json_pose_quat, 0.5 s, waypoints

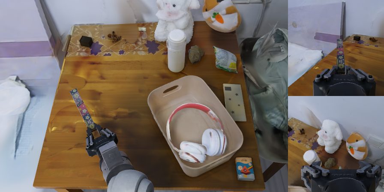R 665 -216 333, 56 9 -83, 16 -99 -1, 102. L 494 302 123, 89 23 -40, 22 -97 -8, 20. Camera 65 199 878, 53 -10 -84, -29 -95 -8
{"right": {"position": [0.665, -0.216, 0.333], "rotation": [0.027, -0.952, -0.075, -0.295], "gripper": 0.102}, "left": {"position": [0.494, 0.302, 0.123], "rotation": [0.092, -0.832, -0.072, -0.542], "gripper": 0.020}}

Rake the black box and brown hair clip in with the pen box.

{"left": {"position": [0.551, 0.282, 0.129], "rotation": [0.133, -0.833, 0.041, -0.535], "gripper": 0.013}}
